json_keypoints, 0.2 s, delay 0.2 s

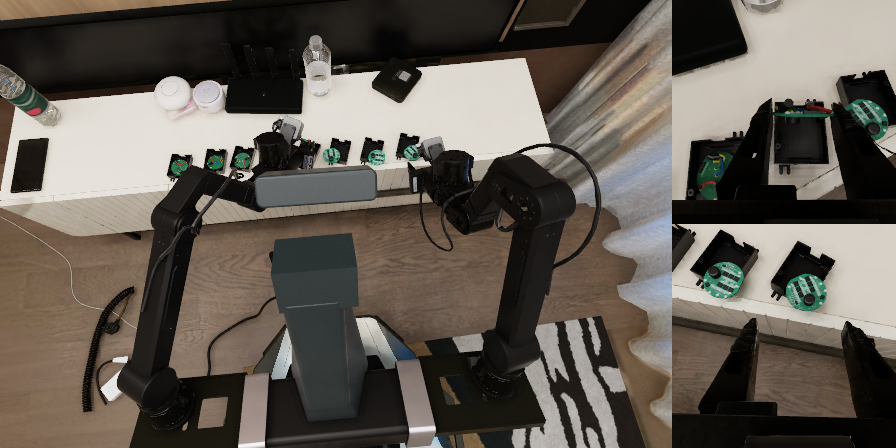R 422 -254 247, 79 15 -59, 18 -98 0, 54. L 523 24 224, 78 -39 -50, -45 -89 0, 42. Camera 33 -22 1073, 30 -1 -95, -9 -100 -1
{"right": {"points": [326.6, -271.7, 317.3, 415.2, -217.9, 246.5, 428.6, -290.5, 246.5]}, "left": {"points": [429.3, 70.5, 283.4, 508.7, -3.6, 223.8, 536.4, 51.9, 223.9]}}

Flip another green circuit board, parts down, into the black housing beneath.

{"right": {"points": [326.5, -271.7, 317.1, 415.2, -217.6, 246.5, 428.6, -290.8, 246.5]}, "left": {"points": [432.0, 68.3, 280.2, 513.5, -2.5, 220.8, 538.0, 47.0, 221.2]}}
